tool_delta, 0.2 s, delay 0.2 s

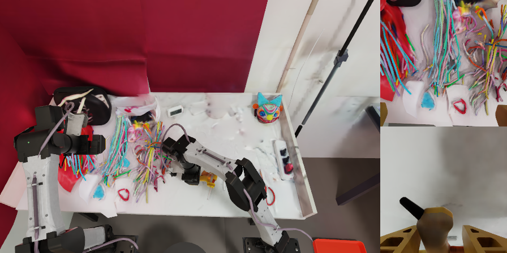R 1 912 368, 20 98 -2, 14 -1 99, 35. L -373 671 391, 2 87 49, 100 -2 -1, 94. Camera 981, -2 83 56, 100 2 0

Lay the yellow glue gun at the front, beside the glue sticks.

R507482528499491469496 L500500500500500500500
